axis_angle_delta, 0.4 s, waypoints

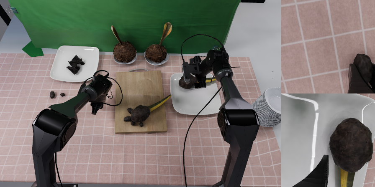R 509 -250 97, 27 15 -95, 94 14 29, 90. L 390 198 16, 7 26 -96, 98 -18 3, 18. Camera -28 0 863, 50 -1 -87, 2 -100 2

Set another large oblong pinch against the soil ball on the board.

right position: 1.0 0.4 -5.2; rotation: -0.92 -0.31 -0.23 7.0; gripper: 9.1
left position: -0.3 -0.3 1.6; rotation: 0.84 0.54 -0.05 0.1; gripper: 0.8
